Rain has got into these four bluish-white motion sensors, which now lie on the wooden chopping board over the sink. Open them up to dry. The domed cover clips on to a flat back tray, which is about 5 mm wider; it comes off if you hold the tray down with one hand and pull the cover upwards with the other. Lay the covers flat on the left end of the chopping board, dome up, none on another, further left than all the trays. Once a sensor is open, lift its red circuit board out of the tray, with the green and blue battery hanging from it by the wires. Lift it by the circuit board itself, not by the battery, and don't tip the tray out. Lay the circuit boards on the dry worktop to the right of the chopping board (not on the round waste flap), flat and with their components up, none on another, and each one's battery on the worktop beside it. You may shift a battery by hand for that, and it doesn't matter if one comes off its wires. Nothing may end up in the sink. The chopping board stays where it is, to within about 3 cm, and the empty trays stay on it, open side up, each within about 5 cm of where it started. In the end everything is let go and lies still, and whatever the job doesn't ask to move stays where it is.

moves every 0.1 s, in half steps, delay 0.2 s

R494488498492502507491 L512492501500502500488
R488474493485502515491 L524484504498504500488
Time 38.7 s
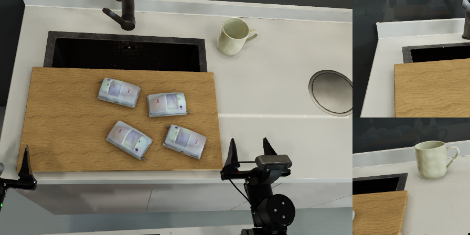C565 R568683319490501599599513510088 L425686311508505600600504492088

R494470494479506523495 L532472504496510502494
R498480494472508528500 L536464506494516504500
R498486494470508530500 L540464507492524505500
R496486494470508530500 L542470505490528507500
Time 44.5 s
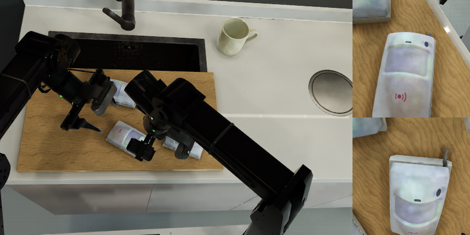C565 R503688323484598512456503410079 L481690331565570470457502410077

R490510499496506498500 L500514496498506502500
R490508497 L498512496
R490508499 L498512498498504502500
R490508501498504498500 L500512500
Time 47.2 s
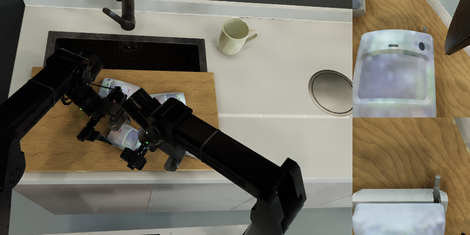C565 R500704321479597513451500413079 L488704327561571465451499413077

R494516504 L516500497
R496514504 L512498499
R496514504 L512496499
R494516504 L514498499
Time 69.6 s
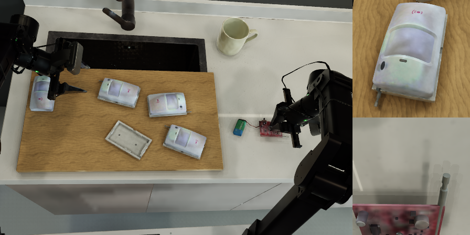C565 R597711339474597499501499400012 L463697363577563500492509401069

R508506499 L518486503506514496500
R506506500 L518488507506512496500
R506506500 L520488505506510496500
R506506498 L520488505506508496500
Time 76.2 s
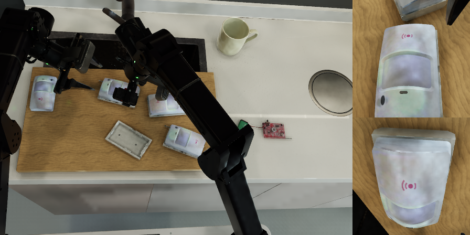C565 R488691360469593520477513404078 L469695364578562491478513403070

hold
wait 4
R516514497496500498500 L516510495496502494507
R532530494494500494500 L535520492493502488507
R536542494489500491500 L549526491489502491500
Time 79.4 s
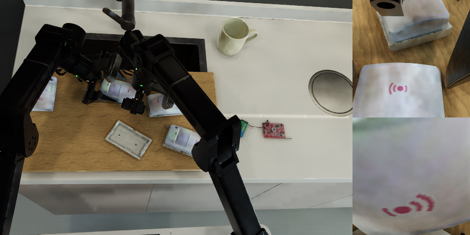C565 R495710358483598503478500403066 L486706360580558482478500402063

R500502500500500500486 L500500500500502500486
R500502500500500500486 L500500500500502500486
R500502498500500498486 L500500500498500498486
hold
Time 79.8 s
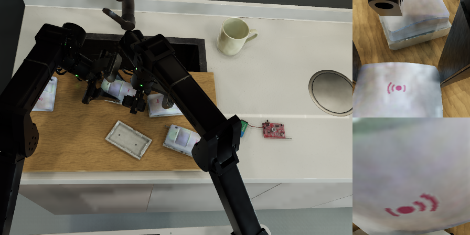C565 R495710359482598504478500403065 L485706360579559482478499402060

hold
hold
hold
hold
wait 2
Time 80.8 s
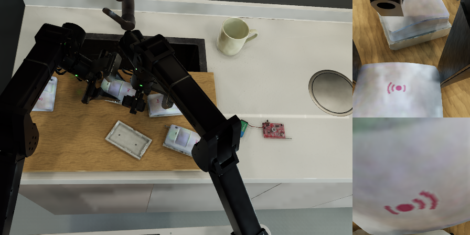C565 R495710359483598504477500403065 L485706360580558481478499402059

L502476500504500498490
L488454503510500497490
L476432506514500493490
L453420511525500490490
L435434516528500494490
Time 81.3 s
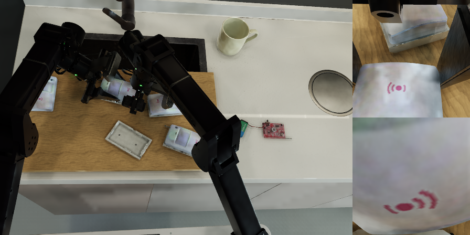C565 R495710359483598504478500403065 L485700360581555483478502403059

L437452514526500496490
L445458511522502497490
L470472504514502499490
L488488499506502502490
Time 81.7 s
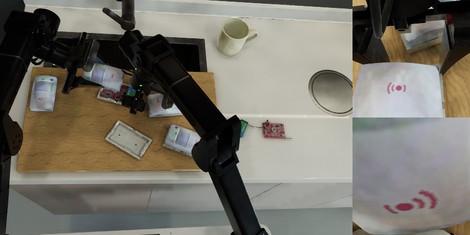C565 R495710359483598504478500403065 L473689364585552492479519404059

L496502498
L498504500
L496506500
L494506500
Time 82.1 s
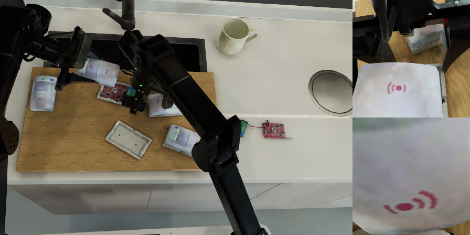C565 R495710359483598504478500403065 L472687363586551492479521405059

L496506500
L496506500
L496502502
L498500502
hold
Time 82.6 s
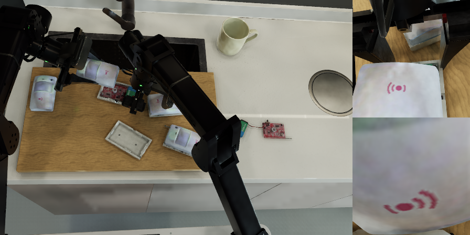C565 R495710359483598504478500403065 L472688363584553492478521405059

hold
hold
R502500500500500500514 L489506487500492500490
R502502500500500500510 L477510477498484498490
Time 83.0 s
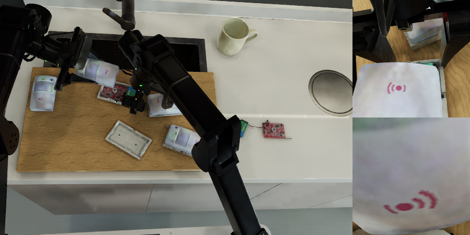C565 R495710359483598504478500403065 L472688364584553493478521405059

R500500502500500502506 L473500482502472496490
R494494506 L475496490502464496490
R494484506507500508500 L480496495500460496490
R494474508511500511500 L480498497500460496490
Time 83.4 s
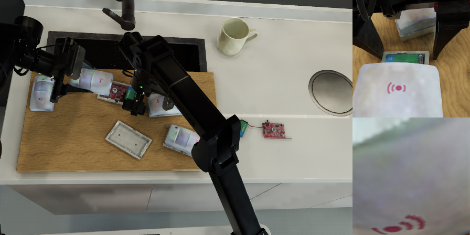C565 R496711358485599503478499403074 L467690357585553503493518402059

R489460509513502513500 L478500497500460496490
R483448509513502513500 L478500497498458496490
R475454508509512515500 L478498497498458496490
R467464508507522516500 L478498497498458496490
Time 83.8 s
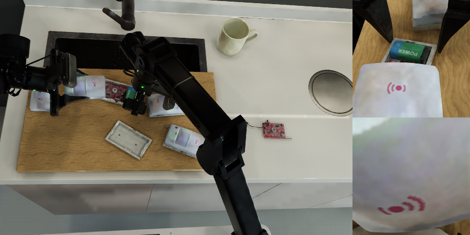C565 R495707359480598509478504403074 L463692353582552523517515403059

R463472510505532516500 L476498496498460496490
R463474512505536516500 L476498496498460496490
R465476512505538516500 L476498496500458496490
R467478514505540516500 L476498496500458496490
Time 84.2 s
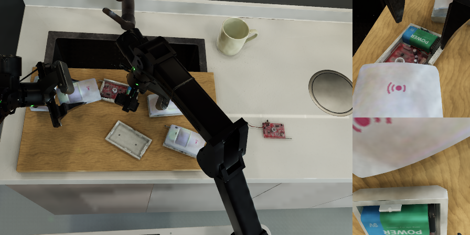C565 R490703359475596514462504408074 L460693349575552541541512410060

R477480511503526510500 L486494503500472498490
R479480509505522510500 L486494505500476498490
R481484509505524510500 L484498499500474498490
R479486509505524510500 L484498499502474498490
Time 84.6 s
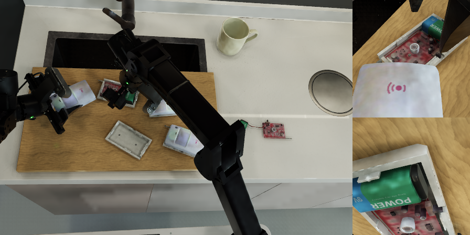C565 R486702361473594521446503416074 L456694347566552554558509419059

R483480509505516508500 L490492505504484498490
R487480509504512506500 L490492505502484498490
R485480509504512506500 L488494501502480498490
R484490505502512504500 L488496499502478498490
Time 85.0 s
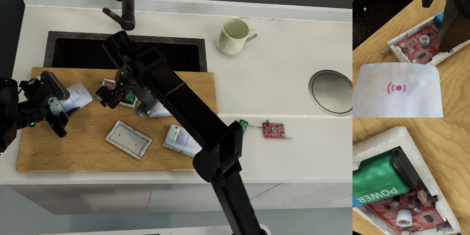C565 R483700362473593525437502422074 L454694346560553560567508426059

R484494503500510504500 L488496501502478498490
R490492503500508504500 L490494505504486498490
R496492504 L493492510504492498490
R498494502 L495490510504496498490
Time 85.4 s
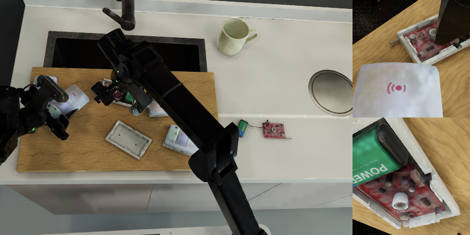C565 R481700362473592527433501426074 L453695344553553566575507434059

R498496502 L497490510
R496494502 L497492510
R496492504 L497490510
R496494502 L498492508
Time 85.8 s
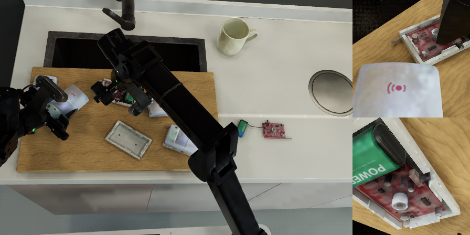C565 R481700362473593527432501427074 L453695344553553566575506434059

L498496506
L498496504
L500498502
hold
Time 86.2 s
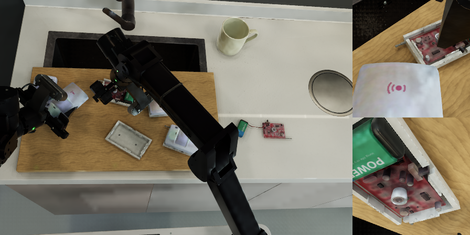C565 R480699363472592527432501427074 L452694345553552567576507435059

hold
hold
R502502500502500500460 L491504491498484500490
R502504500504500502460 L481508483496468498490
R502504502502500502464 L475508478494458496490
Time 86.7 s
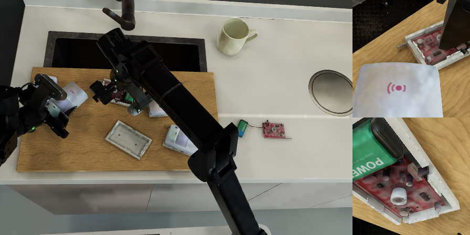C565 R481701362473592527432501427050 L451695344548552570580507440059

R500500504502500500483 L473508480494456496490
R504506500498498498494 L471508478494456496490
R506510500 L469510478494456496490
R504516500 L469510478494454496490
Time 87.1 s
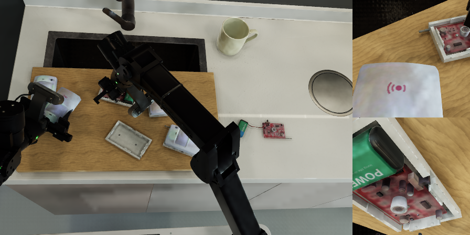C565 R481701362472592528431502427024 L448696340532554578592504460059

R504518500496500498500 L469512476492454498490
R502516500 L466516472492454498490
R502518500496500498500 L462518468492454498490
R502516502 L456524461494466498490
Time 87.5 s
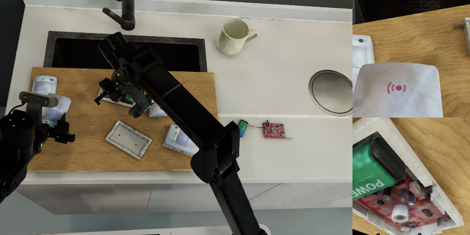C565 R481703362473593527431501427024 L443696336511555583599501486059

R502514502496500498500 L455526457496478500490
R504512500 L460526461496486500490
R504510498 L475516478496492502490
R504510500 L485522487
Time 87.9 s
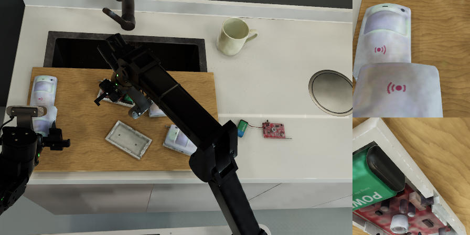C565 R481705362474593526431501427024 L436700329499556583600499502059

R502508502498498498500 L489530489
R502508502 L489530489
R502510500 L492520494
R502510498 L494516496
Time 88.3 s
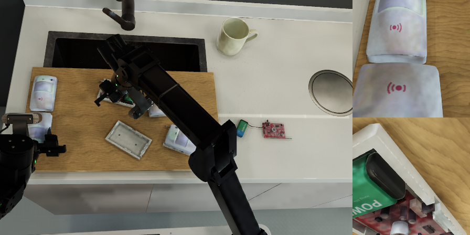C565 R481706362475593525431501427024 L434704327497558582600500504059

R502510498496500498500 L496516498
R502510500 L498518498
R504510500496500498500 L500518498
R502510498496498496500 L500518498
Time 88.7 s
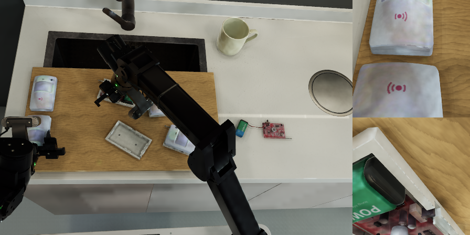C565 R481707362475594525431501427024 L433707327497557582600499505059

R504508498 L498512500
R504508498 L498506500
R502506500
R504506500 L500504498
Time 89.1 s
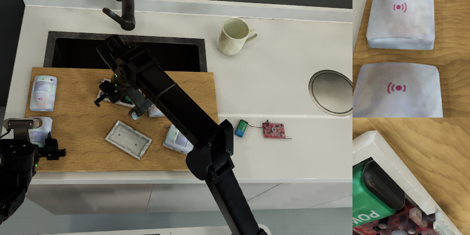C565 R481707362476594524432501427024 L433709327497557582600499505059

R504506498 L498504496
R502504500 L498504498
hold
hold
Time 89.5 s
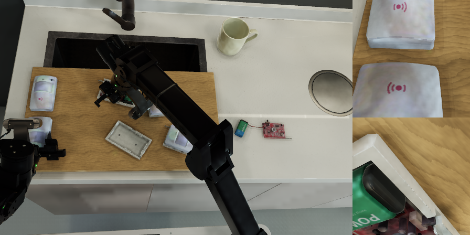C565 R481708362477594523432501427024 L433709327497557582600500504059

hold
hold
hold
R500500500500500500476
R500500500498500500476
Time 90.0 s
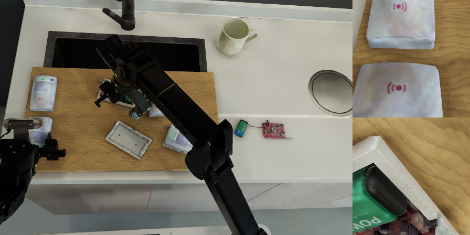C565 R481708362477595523432501427018 L433709327497557582600500504059

R500500500498500500489
R500500498500500502489
R500500498500500502489
R502498496
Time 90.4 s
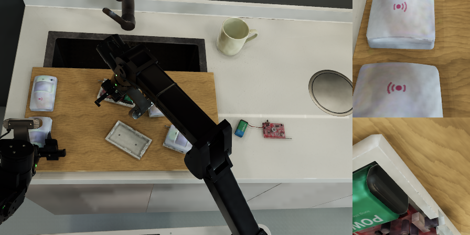C565 R481708363477595523432501427012 L433709327497557582600500504059

R506498492
R506488492500500502490
R504476494502500502490
R500452498508500506490
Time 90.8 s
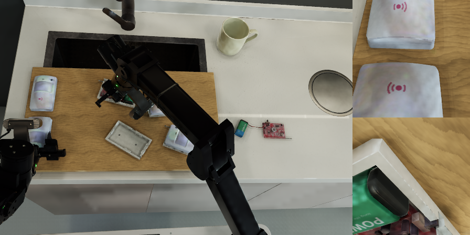C565 R482708362477595523432501427012 L433709327497557582600500504059

R498430500509500509490
R496418500513500513490
R498416498515500513490
R496414500515500515490
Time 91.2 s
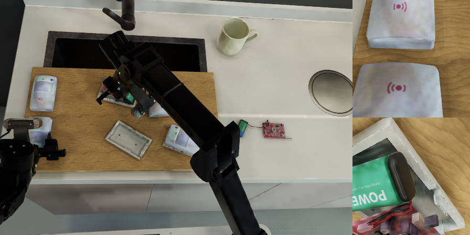C565 R483699362473593527432502427012 L433709327497557582600500504059

R492416501517500515490
R492416499519500517490
R492410501523500519490
R494416502519500515490
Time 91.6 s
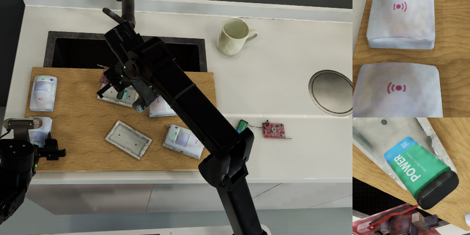C565 R483683362465586536431503427012 L433709327497557582600500504059

R494424504513500511490
R496454500506500506490
R498484498
hold
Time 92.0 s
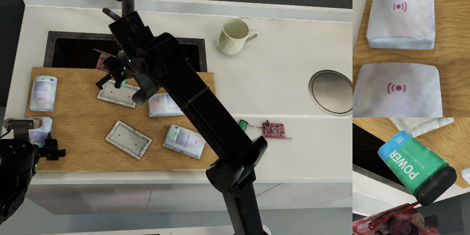C565 R482671362460581543431504428012 L433709327497557582600500504059

R496498500
R496498502
R496498502
R496496502
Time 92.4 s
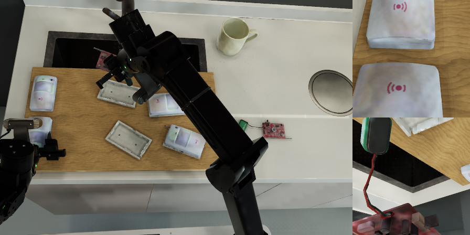C565 R482672362460582542431504427012 L433709327497557582600500504059

R496498502
R496498502
R498496500
hold
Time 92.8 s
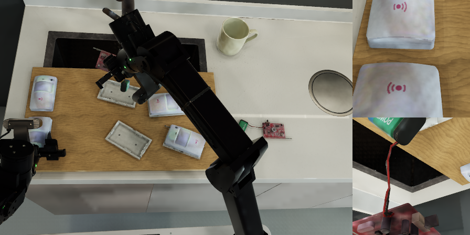C565 R482672362460581542431504427012 L433709327497557582600500504059

hold
hold
hold
hold
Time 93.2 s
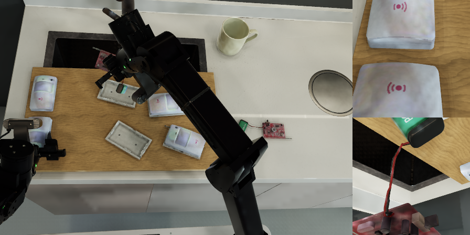C565 R482671362460581542432504427012 L433709327497557582600500504059

hold
hold
hold
hold
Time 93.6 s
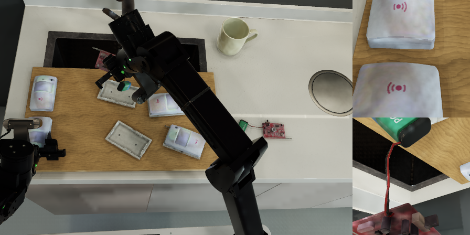C565 R482671362460581542432504427012 L433709327497557582600500504059

hold
hold
hold
hold
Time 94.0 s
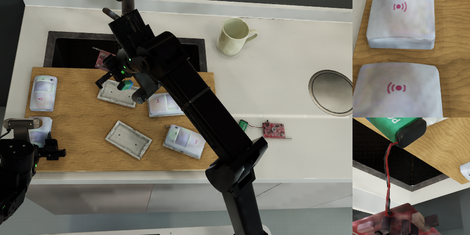C565 R482671362460581542432504427012 L433709327497557582600500504059

hold
hold
hold
hold
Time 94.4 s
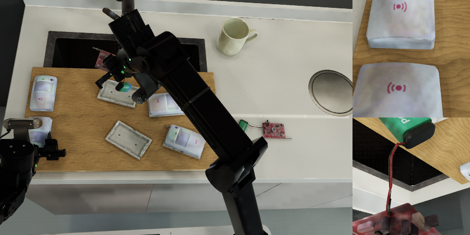C565 R482671362460581542432504427012 L433709327497557582600500504059

hold
hold
hold
hold
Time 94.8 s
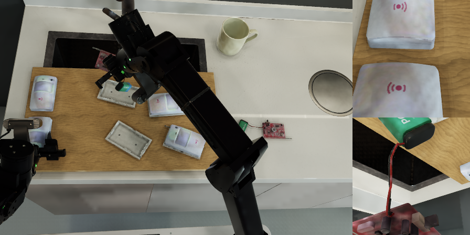C565 R482671362460581542432504427012 L433709327497557582600500504059

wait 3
R522502503502500500490 L500500498500500500514
R544502505504500502490 L500500498500500500511
R563496512504500502490 L502490500500500498507
R571492517502498500490 L504476504
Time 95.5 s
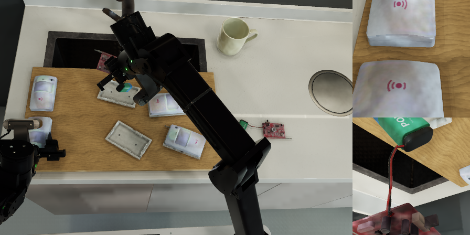C565 R486673361460582542431504427012 L433710326496559581600501504070

R563498510 L504472506
R564502506498496496490 L506464506
R566502504496494496490 L506458504
R572504505494494496490 L506454504
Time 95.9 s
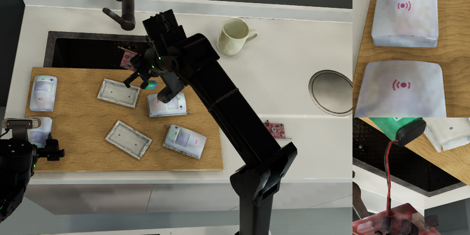C565 R501671364461582543431505428012 L433706326496559581600501505070

R548506501496496496490 L506468504
R548506501496496496490 L518468507502506498500
R558506502494494496490 L531460512502508498500
R578506505494496496490 L537450516504510498500
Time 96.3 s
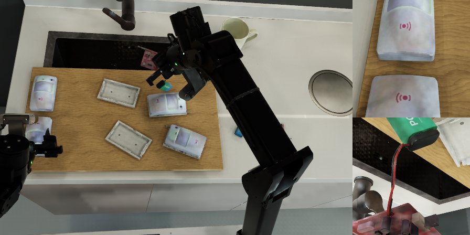C565 R512671365462583540433505426012 L434700327497559581600501503070

R550506501496496496490 L523466511504506498500
R544508499494494496490 L523482511502510498500
R556510500494494496490 L533490514500516500500
R578510505494496496490 L545486517502522498500
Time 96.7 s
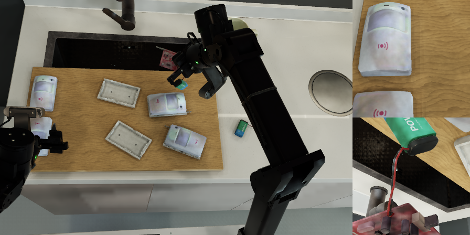C565 R524672366463585538434505425012 L439696328501560580600502497070

R550506501496496498490 L533486512502516498500
R544510497494494498490 L531484514504516498500
R554512497492494498490 L535484516504520498500
R576514503492496496490 L541486517504524498500
